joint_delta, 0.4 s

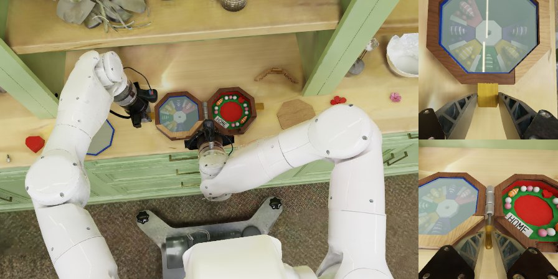R joints 8 -76 -39 -110 138 -29 -64, 478 -2 243, 71 0 -71, 0 -100 0, 10. L joints 7 -63 7 -42 -20 10 -76, 557 186 235, -1 -26 -97, -100 1 1, 26. Camera 89 35 1233, 34 -4 -94, -11 -99 0

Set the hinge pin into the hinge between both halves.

R498503503521505518514490 L500500500500500500500474
